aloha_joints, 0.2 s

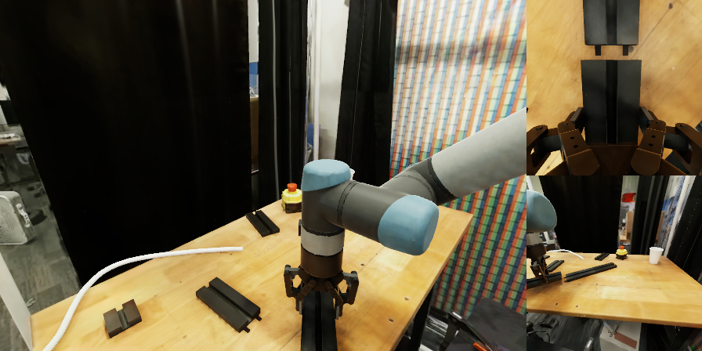R joints -171 -90 131 -132 -90 54, 371 195 45, 1 0 -100, -71 -70 -1, 60. Camera 101 493 477, 78 -52 -34, -57 -82 -4
[-2.987, -1.569, 2.289, -2.297, -1.566, 0.944, 0.71]

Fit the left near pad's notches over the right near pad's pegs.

[-2.993, -1.559, 2.293, -2.307, -1.566, 0.937, 0.47]
